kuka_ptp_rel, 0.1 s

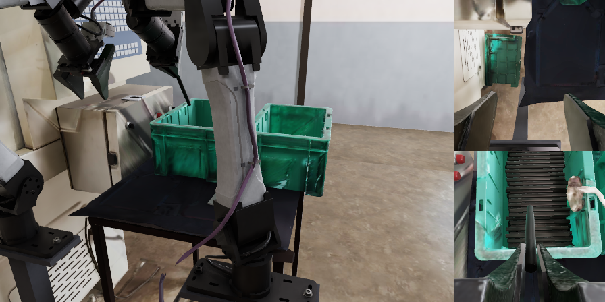R joints 50 101 103 -44 43 32, 368 48 293, 87 -2 -50, -3 -100 -1, 10. L joints -7 63 74 -64 -3 -5, 245 204 258, 60 -2 -80, -2 -100 1, 61. Camera -418 -317 424, 89 27 -37, 29 -96 -1

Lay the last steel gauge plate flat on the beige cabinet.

R: PTP_REL {A1 -1.44, A2 2.07, A3 1.79, A4 1.11, A5 -1.20, A6 -1.33}
R: GRIP(0.0)
L: PTP_REL {A1 0.09, A2 -0.04, A3 0.01, A4 0.01, A5 0.05, A6 0.08}
L: GRIP(60.6)
